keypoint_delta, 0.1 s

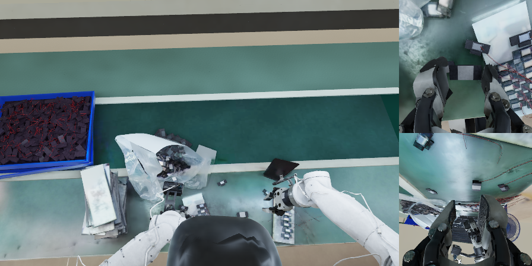R 260 1141 323, -45 89 6, 4 9 -100, 31. L -73 1166 301, 4 90 44, 100 0 -10, 42. Camera 1224, 1 88 48, 100 -1 0

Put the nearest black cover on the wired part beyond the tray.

R522490501502495517498501508 L523500514457500504541501496
